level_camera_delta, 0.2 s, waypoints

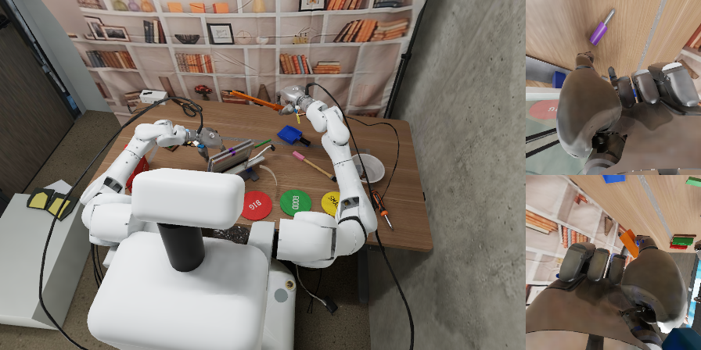R 65 809 964, -21 91 36, 4 37 -93, 18, tips -61 -152 229, -58 -179 229, -31 -148 132, -10 -150 128, 9 -157 121. L -217 1019 887, -15 96 23, 79 -3 62, 38, tips -61 146 218, -61 196 219, -28 156 122, -8 158 118, 12 163 109. Camera 1106, 0 79 61, 100 0 0

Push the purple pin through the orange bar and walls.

R529501528511490448482t500500500i500500500 L491519503503503506503t501502500i500500500m500500500
